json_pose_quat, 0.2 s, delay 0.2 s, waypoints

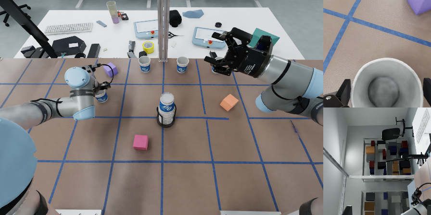R 606 -149 426, 50 87 0, -1 0 -100, 87. L 684 365 78, 46 18 -87, 35 -94 0, 88. Camera 201 0 734, 49 0 -87, 1 -100 0
{"right": {"position": [0.606, -0.149, 0.426], "rotation": [0.683, -0.684, 0.185, -0.180], "gripper": 0.087}, "left": {"position": [0.684, 0.365, 0.078], "rotation": [0.048, -0.951, -0.173, -0.253], "gripper": 0.088}}

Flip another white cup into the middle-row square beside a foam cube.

{"right": {"position": [0.607, -0.150, 0.426], "rotation": [0.682, -0.685, 0.182, -0.179]}, "left": {"position": [0.684, 0.365, 0.158], "rotation": [0.046, -0.951, -0.173, -0.253]}}
